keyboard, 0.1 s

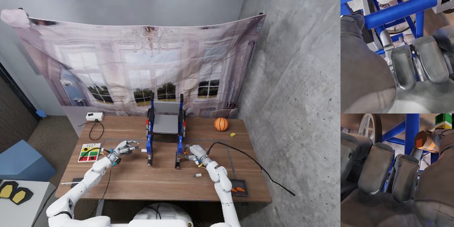R 139 1071 613, -48 83 29, -7 30 -95, 17, tips -52 -143 232, -49 -169 233, -25 -138 135, -4 -141 131, 14 -147 123. L -187 1046 646, 100 2 -4, 3 46 89, 31, tips -62 142 220, -61 183 221, -30 148 124, -9 149 120, 11 155 112. Camera 1244, 3 74 67, 100 -3 0

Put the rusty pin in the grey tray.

R> d4 q2 x17 L> z2
